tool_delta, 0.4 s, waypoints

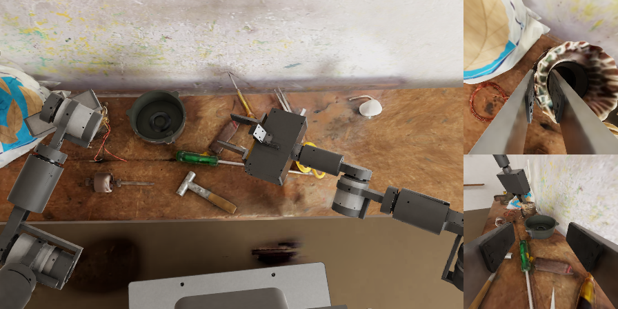R -4 1045 422, -88 25 40, 41 1 91, 64. L -397 1116 489, -19 92 34, 88 1 47, 15. Camera 1195, 0 94 33, 100 0 0

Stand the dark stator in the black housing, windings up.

R500500500500500500501 L525509434500500500485
